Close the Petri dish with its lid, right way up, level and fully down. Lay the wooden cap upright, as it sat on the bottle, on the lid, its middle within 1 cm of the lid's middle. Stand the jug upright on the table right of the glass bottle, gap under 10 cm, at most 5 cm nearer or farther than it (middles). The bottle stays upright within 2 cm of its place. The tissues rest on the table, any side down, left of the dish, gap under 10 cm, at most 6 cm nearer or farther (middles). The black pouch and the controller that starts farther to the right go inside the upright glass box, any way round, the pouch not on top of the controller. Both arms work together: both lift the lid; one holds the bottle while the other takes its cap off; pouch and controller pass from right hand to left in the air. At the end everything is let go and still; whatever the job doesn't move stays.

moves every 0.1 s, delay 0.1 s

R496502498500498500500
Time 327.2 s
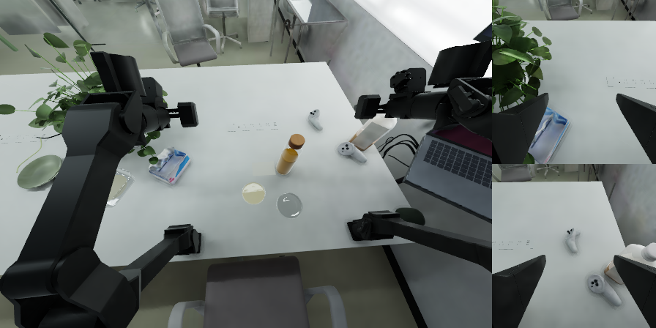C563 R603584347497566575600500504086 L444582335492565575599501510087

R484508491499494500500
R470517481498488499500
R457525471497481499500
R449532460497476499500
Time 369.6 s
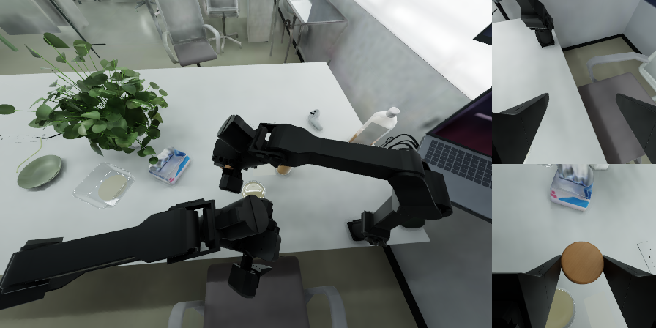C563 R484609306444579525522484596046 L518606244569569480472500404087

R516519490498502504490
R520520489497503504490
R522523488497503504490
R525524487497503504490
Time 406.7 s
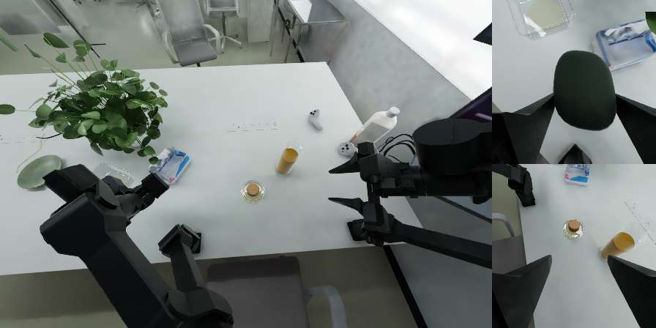C563 R555590281435574520525496597071 L419614277469590532566496575068

L449498521501492503500
L442501522501491503500
L437506522501491503500
L435512519500490503500
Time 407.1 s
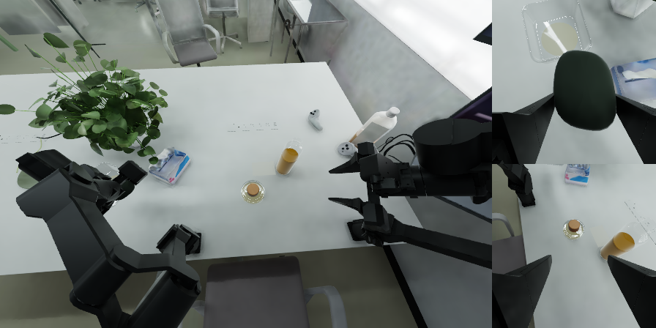C563 R555590281435574520525496597071 L398615286463589528558497582068

L435517516500490503500
L437521513501491503500
L442524509501492503500
L449525506500493503500
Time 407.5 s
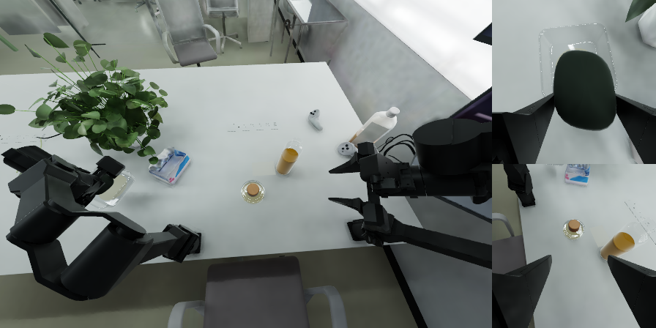C563 R555590281435574520525496597071 L373623292457587524546499589068

L458523503500493502500
L469519501500495501500
L482512500501497501500
L493505500
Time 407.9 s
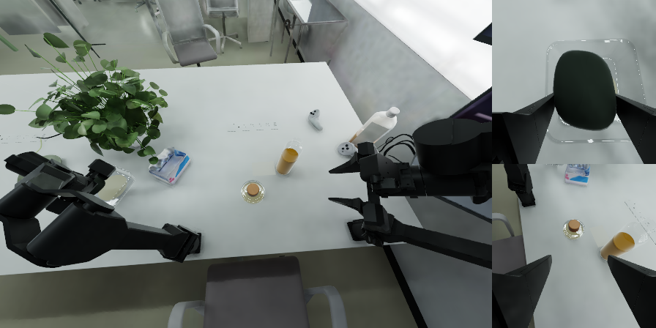C563 R555590281435574520525496597071 L358632293453586520539500592068

hold
hold
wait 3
L500501501500500500507
L500503501
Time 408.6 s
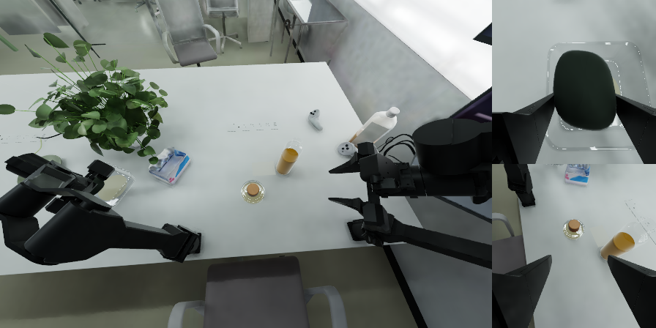C563 R555590281435574520525496597071 L357633293452586520539500592068

L500504501
L500505502
L500505502
L500504502
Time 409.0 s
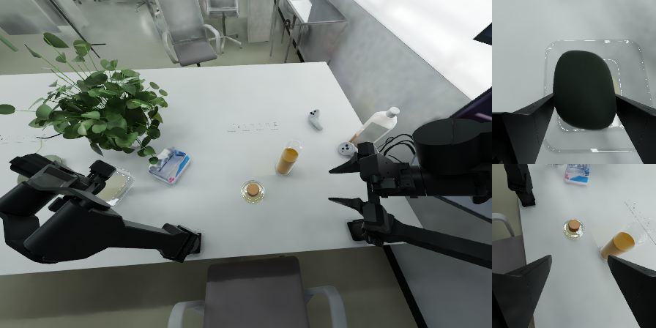C563 R555590281435574520525496597071 L357634294452586520539500592069

L500504502
L499504502
L500505502
L500504500
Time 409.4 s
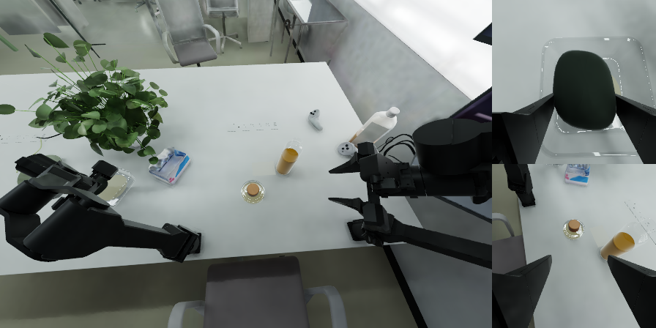C563 R555590281435574520525496597071 L357636294452586520539500592069

L500505500
L500505500
L500504500
L500505499
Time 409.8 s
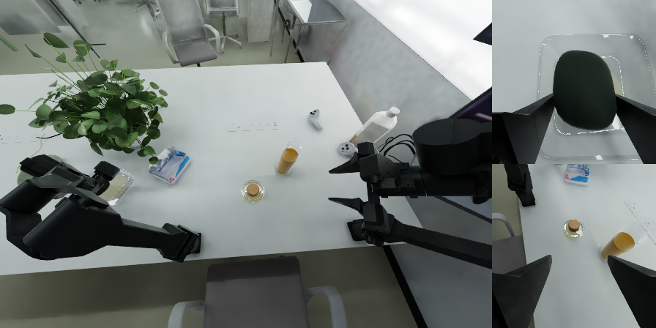C563 R555590281435574520525496597071 L357638294452586520539500592069

L499505500
L499505500
L500505500
L500505500
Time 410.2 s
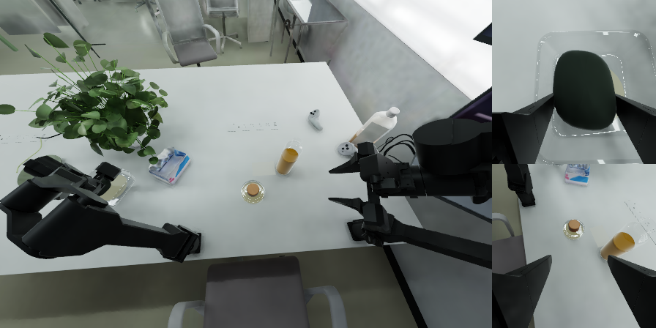C563 R555590281435574520525496597071 L357639294452586520539500592069

L500504500
L499504500
L499505500
L499504500
